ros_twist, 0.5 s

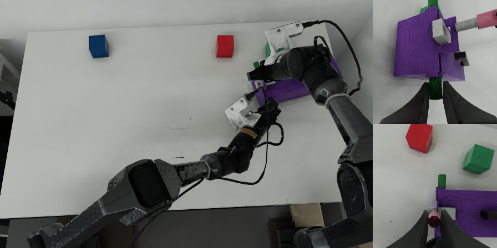R 420 -219 149, 45 8 -89, 25 -97 3, 13. L 356 -243 65, 76 -58 -30, 3 -43 90, 15. Camera 0 -1 853, 37 -1 -93, -3 -100 0

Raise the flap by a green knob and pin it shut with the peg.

right_twist: {linear: {x: -0.007, y: 0.014, z: -0.001}, angular: {x: 0.01, y: 0.03, z: 0.01}}
right_gripper: {position: 0.000}
left_twist: {linear: {x: 0.001, y: 0.001, z: 0.001}, angular: {x: 0.03, y: -0.03, z: 0.00}}
left_gripper: {position: 0.000}
